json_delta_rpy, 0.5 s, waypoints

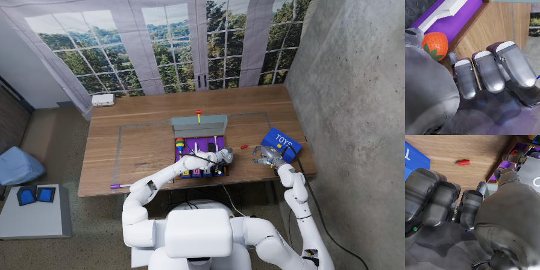R 426 -299 190, 12 40 -91, -96 29 0, 22, tips -43 -151 240, -40 -180 240, -15 -141 140, 8 -146 132, 23 -149 128. L 497 -133 45, 64 20 -74, 31 -95 1, 51, tips -67 131 234, -66 190 233, -27 144 136, -6 144 133, 13 147 129. Camera -112 -8 1353, 51 0 -86, 0 -100 0

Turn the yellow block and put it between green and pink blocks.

{"right": {"position": {"x": 0.0, "y": 0.0, "z": -0.1}, "grip": 0.26, "thumb": {"thumb_x": 0.2, "thumb_y": -0.5, "thumb_z": -0.2}, "index": {"index_x": 0.2, "index_y": 0.7, "index_z": -0.2}}, "left": {"position": {"x": -3.6, "y": 2.2, "z": 32.3}, "rotation": {"roll": -0.8, "pitch": 0.7, "yaw": 0.8}, "grip": 0.58, "ring": {"ring_x": 0.0, "ring_y": 0.1, "ring_z": -0.1}, "little": {"little_x": 0.0, "little_y": 0.1, "little_z": -0.1}}}
